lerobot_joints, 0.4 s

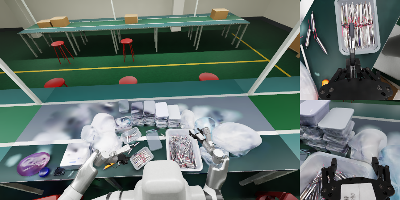R joints -6 13 30 -126 4 49 45, 461 -311 225, 92 28 -27, 29 -96 -1, 70. L joints -118 104 125 -133 -44 46 -46, 290 236 144, 28 -48 -83, -86 -50 0, 10. Camera -68 36 1161, 69 1 -72, -2 -100 -3
{"right_j1.pos": -5.6, "right_j2.pos": 12.9, "right_j3.pos": 30.2, "right_j4.pos": -126.1, "right_j5.pos": 4.1, "right_j6.pos": 49.2, "right_j7.pos": 44.8, "right_grip.pos": 100, "left_j1.pos": -118.5, "left_j2.pos": 103.5, "left_j3.pos": 125.1, "left_j4.pos": -133.2, "left_j5.pos": -43.8, "left_j6.pos": 45.8, "left_j7.pos": -46.2, "left_grip.pos": 14}

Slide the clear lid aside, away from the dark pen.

{"right_j1.pos": -0.2, "right_j2.pos": 10.6, "right_j3.pos": 18.9, "right_j4.pos": -120.8, "right_j5.pos": 8.8, "right_j6.pos": 51.3, "right_j7.pos": 33.0, "right_grip.pos": 100, "left_j1.pos": -118.4, "left_j2.pos": 103.5, "left_j3.pos": 125.1, "left_j4.pos": -133.1, "left_j5.pos": -43.8, "left_j6.pos": 45.7, "left_j7.pos": -46.2, "left_grip.pos": 0}
